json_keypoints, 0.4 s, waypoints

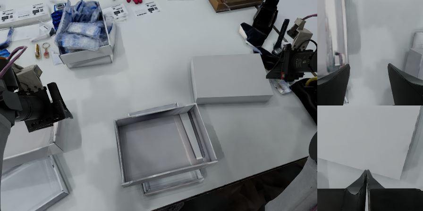R 421 -463 145, 65 21 -73, -5 -95 -31, 0. L 434 230 168, 46 -19 -87, 1 -98 22, 61. Camera 112 20 703, 46 -13 -88, -27 -96 0
{"right": {"points": [343.4, -487.6, 233.0, 421.7, -453.5, 148.1, 420.7, -472.5, 142.0]}, "left": {"points": [378.4, 253.0, 271.9, 434.3, 191.1, 176.7, 433.7, 269.8, 159.3]}}

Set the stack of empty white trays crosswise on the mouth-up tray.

{"right": {"points": [375.8, -539.3, 215.2, 452.9, -508.9, 127.8, 451.7, -528.1, 122.3]}, "left": {"points": [416.9, 268.0, 266.7, 471.1, 217.3, 164.1, 470.4, 297.7, 155.8]}}
